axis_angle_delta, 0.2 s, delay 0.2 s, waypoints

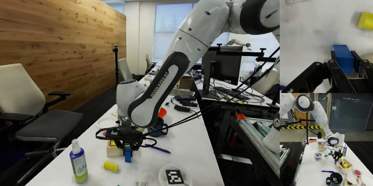R 629 107 49, 0 0 -100, 100 10 0, 31. Camera 451 578 523, 25 -91 -33, -96 -26 1

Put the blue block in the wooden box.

position: -2.2 -0.4 7.7; rotation: -0.20 0.08 0.98 0.6; gripper: 0.0
